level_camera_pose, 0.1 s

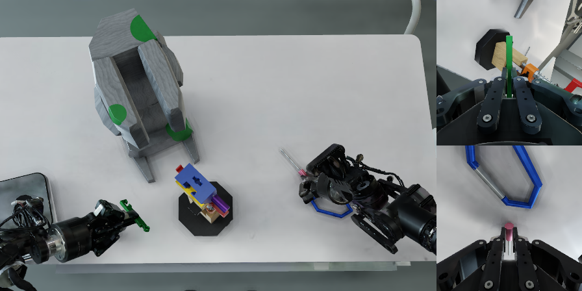R 220 1163 253, -27 90 34, -77 0 -64, 13. L -181 1009 135, 70 61 37, 25 -70 67, 8. Camera 1183, 0 96 28, 100 0 0
R555791313473590534423500436013 L455752284570561537525430567008

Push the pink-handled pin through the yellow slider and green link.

R555791313473590534423500436000 L462750283573551545497436577000
